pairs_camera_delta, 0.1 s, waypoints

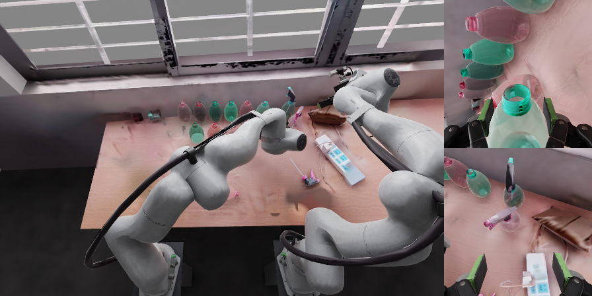R 479 -210 1148, -22 5 97, 90 -38 22, 88. L 163 -92 1291, -45 -21 87, 48 77 43, 68. Camera 1219, -2 -49 -87

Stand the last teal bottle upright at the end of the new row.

R: position x=+10 y=-10 z=-4 rotation rx=+0.5 ry=+1.4 rz=+0.7 grip=-1 | L: position x=+4 y=-38 z=+26 rotation rx=+32.8 ry=+4.0 rz=-30.2 grip=-39
